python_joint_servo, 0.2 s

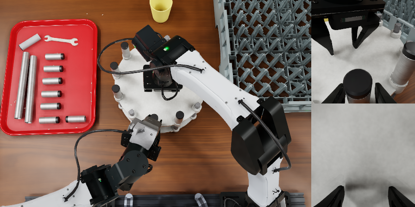R joints 39 118 101 -65 1 38, 333 18 118, 11 8 -99, 1 -100 -8, 47. L joints -62 57 12 22 -34 -12, 216 37 151, 85 -42 -33, -45 -89 -1, 32. Camera 27 36 915, 30 -1 -95, -1 -100 0
right.servo_j([0.684, 2.061, 1.762, -1.132, 0.017, 0.657])
right.gripper.move(0.047)
left.servo_j([-1.079, 0.991, 0.214, 0.386, -0.600, -0.216])
left.gripper.move(0.032)

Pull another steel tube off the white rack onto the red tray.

right.servo_j([0.681, 2.102, 1.720, -1.123, 0.018, 0.655])
right.gripper.move(0.048)
left.servo_j([-1.070, 0.982, 0.216, 0.377, -0.593, -0.212])
left.gripper.move(0.010)
